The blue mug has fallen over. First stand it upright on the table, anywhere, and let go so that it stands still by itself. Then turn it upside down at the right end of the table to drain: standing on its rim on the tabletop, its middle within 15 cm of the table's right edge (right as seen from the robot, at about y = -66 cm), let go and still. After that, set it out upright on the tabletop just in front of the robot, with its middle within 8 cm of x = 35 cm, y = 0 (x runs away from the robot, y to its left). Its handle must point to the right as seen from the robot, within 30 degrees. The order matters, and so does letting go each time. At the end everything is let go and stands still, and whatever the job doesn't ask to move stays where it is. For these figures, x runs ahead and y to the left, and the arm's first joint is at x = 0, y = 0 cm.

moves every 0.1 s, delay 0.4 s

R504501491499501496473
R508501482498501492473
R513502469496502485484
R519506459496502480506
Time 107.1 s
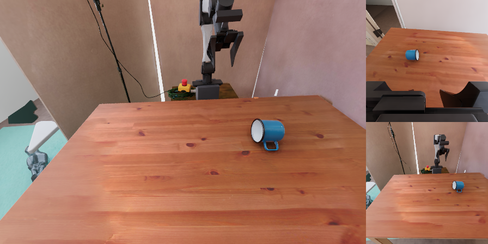C537 R537555411505567426400499493073

R515508467498502483500
R516507465497502481500
R518503462496501478500
R515502466496501481500
R516504463497501479500
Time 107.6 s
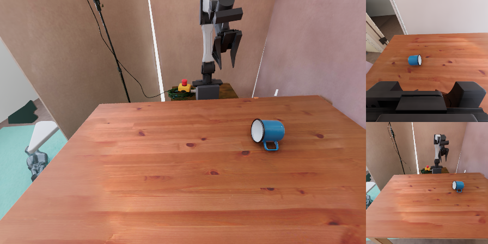C537 R541555402511563423401512495046

R518505461497500477500
R518506456497499473500
R518508455497499472500
R518507457497498471500
R518505458497497470500
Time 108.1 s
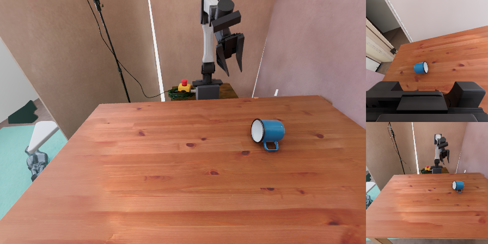C537 R546556390522555419406533497046

R516504461497496470500
R514505464498495470500
R512507468499493470500
R511509471500492470500
R509512476501491471500
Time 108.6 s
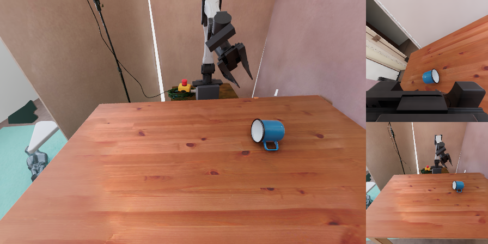C537 R552560374538543418421561496046

R507514481502490471500
R505517486503488472500
R502518490503487473500
R500522497505485474500
R498524502506484475500
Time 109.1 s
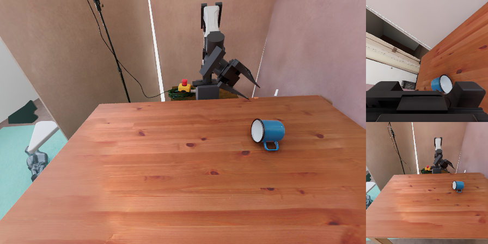C537 R555564363554527421447584492046

R498524507506485479500
R497523510506486483500
R498519511505488486500
R498516510504489489500
R497516509504491492500
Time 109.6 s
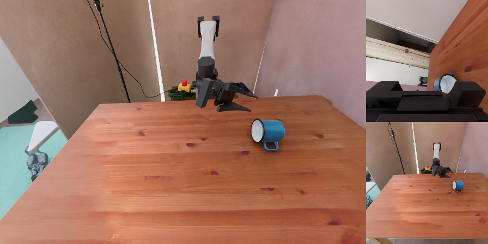C537 R555573360571511431478597492046

R497517509504493493500
R496518508505494494500
R496518506505495495500
R496520506506495496500
R495521506506495496500
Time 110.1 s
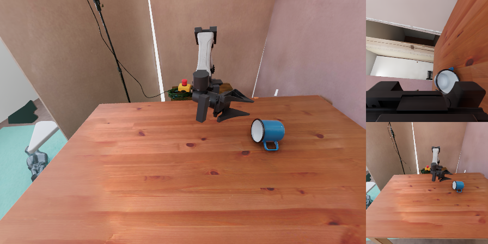C537 R555576363579504438489599492046

R496520506505496497500
R496519505505497497500
R497518504505498498500
R497517504505499498500
R497518503505499498500
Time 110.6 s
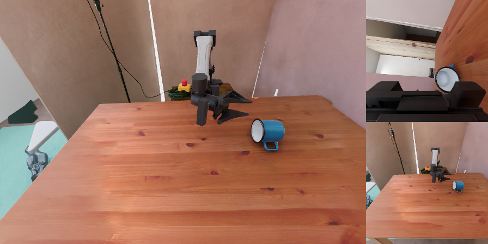C537 R554577364581502442493599493046

R497518503505499498500
R497516503505499498500
R498511503504499499500
R499504502
hold
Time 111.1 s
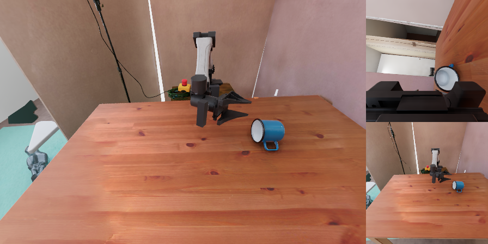C537 R554579364582502443494600495046

hold
hold
R503506491
R505511482500499500500
R509515474
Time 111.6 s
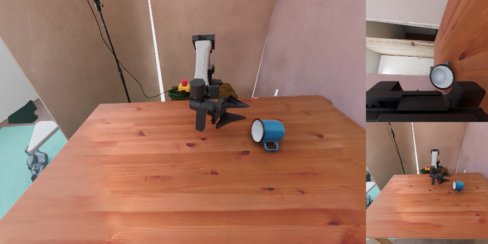C537 R553581365582503443495600497046

R514516473501498500500
R520511479503498500500
R524506484503499499500
R524503489503500500500
R521503490503501500500
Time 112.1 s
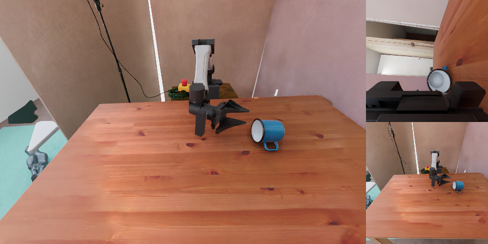C537 R553585359583502444494600494046

R515503490503503500500
R513503489503503500500
R512504489503504500500
R512504489503503500500
R513504490503503500500
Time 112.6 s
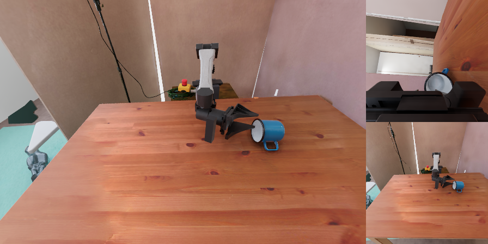C537 R561586357585502448494600494046

R514504490503503500500
R512504490503503500500
R511503490502503500500
R508503491502503500500
R506503492503503500500
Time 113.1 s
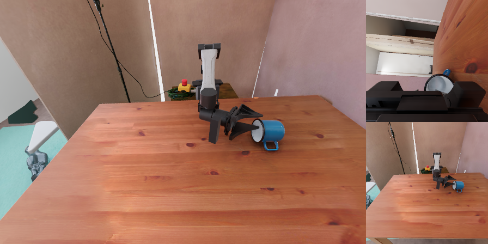C537 R563586356585502447494600495046

R505503492503503500500
R505503493503503500500
R505503493502503500500
R505503493502503500500
R505503494
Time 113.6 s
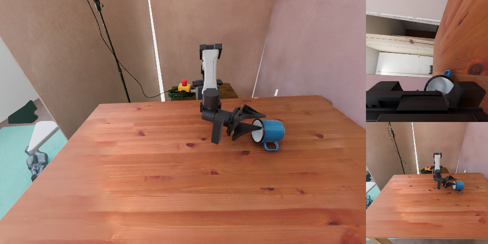C537 R565586355585502447494600495046

R503502496
R501502498
hold
hold
hold
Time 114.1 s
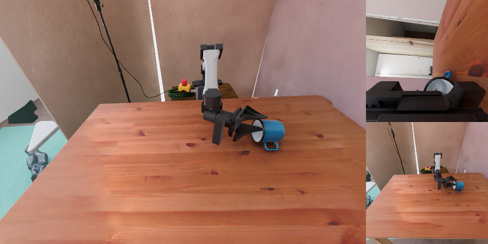C537 R566587354584503445494600497046

hold
hold
R499499500500500500460
R499499500500500500460
R499499500500500500468
R500505501501500500489
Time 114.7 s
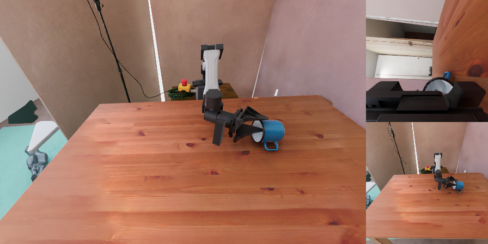C537 R566587353583503445494600497046

R500507503502500500492
R500506503502500500492
R500506503502500500492
R500507503
R500506503
